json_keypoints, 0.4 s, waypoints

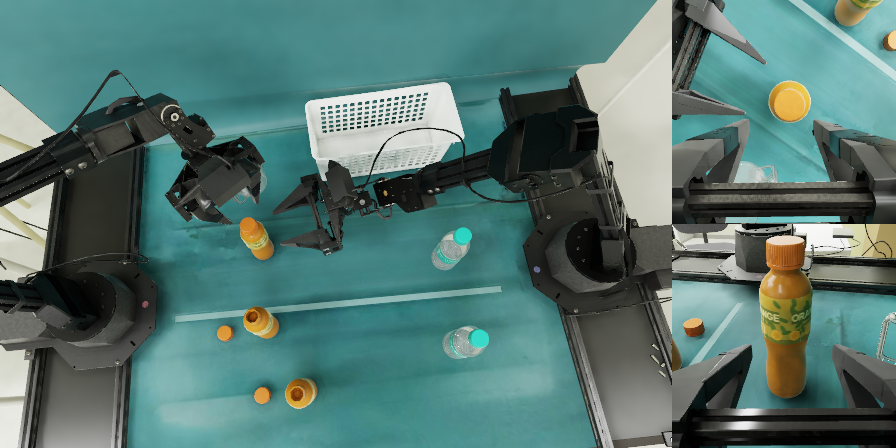R 114 106 97, -18 98 -10, 98 18 0, 55. L 117 164 194, -33 -26 -91, -58 81 -2, 46. Camera -164 21 844, 34 -2 -94, -11 -99 -2
{"right": {"points": [135.6, -11.5, 108.4, 76.8, 99.0, 96.6, 150.6, 112.7, 96.5]}, "left": {"points": [157.4, 195.9, 302.2, 97.9, 191.4, 192.9, 136.6, 137.5, 194.2]}}

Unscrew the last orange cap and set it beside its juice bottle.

{"right": {"points": [122.1, 38.9, 97.5, 61.8, 148.8, 86.5, 136.5, 163.5, 86.7]}, "left": {"points": [142.3, 188.5, 265.8, 82.1, 185.2, 156.9, 120.3, 131.7, 157.3]}}
